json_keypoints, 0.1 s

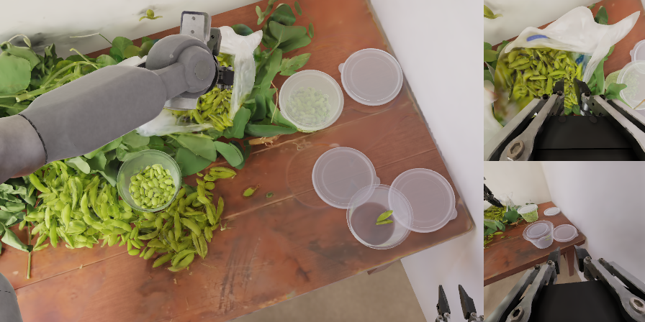R 232 -338 116, 87 0 -49, 0 -100 0, 30. L 628 42 91, 36 -15 -92, -15 -98 10, 19. Camera 103 6 1284, 29 -1 -96, -2 -100 0
{"right": {"points": [128.1, -339.0, 175.2, 232.4, -313.3, 115.9, 232.5, -363.7, 115.8]}, "left": {"points": [585.4, 59.8, 201.3, 625.3, 23.1, 92.5, 631.3, 61.0, 88.8]}}

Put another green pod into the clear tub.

{"right": {"points": [128.1, -339.2, 175.1, 232.4, -313.6, 115.9, 232.6, -363.6, 115.8]}, "left": {"points": [587.7, 60.4, 199.9, 627.0, 23.7, 90.9, 633.0, 61.9, 87.1]}}
